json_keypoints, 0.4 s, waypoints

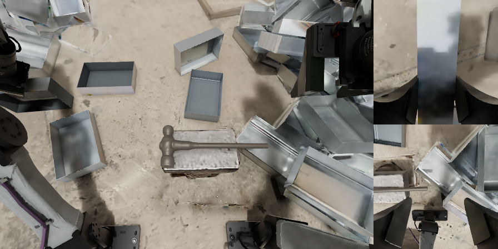R 273 -266 302, 45 -1 -89, -2 -100 0, 87. L 432 518 116, 2 65 -76, 99 9 10, 50. Camera 78 1 559, 44 -3 -90, -2 -100 2
{"right": {"points": [218.8, -264.8, 409.3, 274.5, -212.5, 302.4, 272.1, -319.5, 302.3]}, "left": {"points": [430.0, 440.2, 207.0, 466.7, 521.1, 119.1, 397.6, 514.9, 112.2]}}

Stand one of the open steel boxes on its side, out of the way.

{"right": {"points": [218.7, -264.8, 409.3, 274.4, -212.5, 302.4, 272.0, -319.4, 302.3]}, "left": {"points": [422.1, 437.8, 198.4, 429.8, 521.4, 111.2, 398.9, 518.1, 110.8]}}
